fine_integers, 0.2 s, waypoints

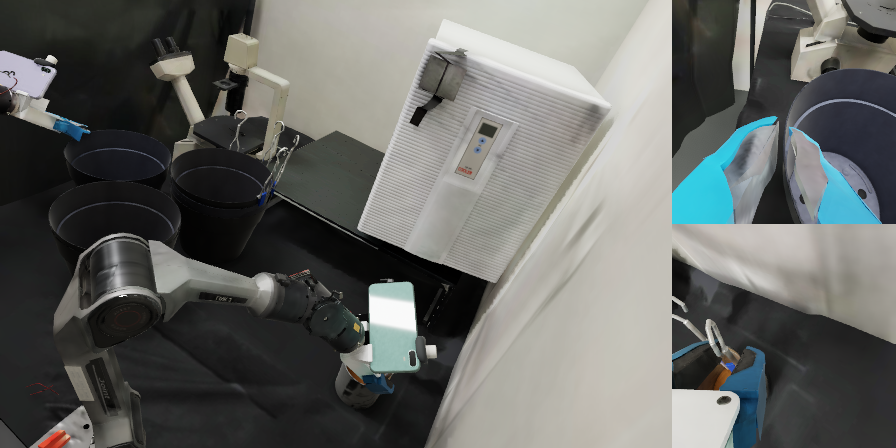R 338 -571 117, 48 -53 -69, -86 -46 -24, 26. L 467 324 175, 87 -6 -49, 3 -98 18, 2. Camera -262 -538 775, 81 21 -55, 42 -86 28
33849,-57126,11697,22686,-15192,11238,2561,46682,32379,17480,25931,1763,15087,175

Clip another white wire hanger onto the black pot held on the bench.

33825,-57106,11700,22681,-15190,11249,0,46687,32374,17486,25913,1788,15084,0
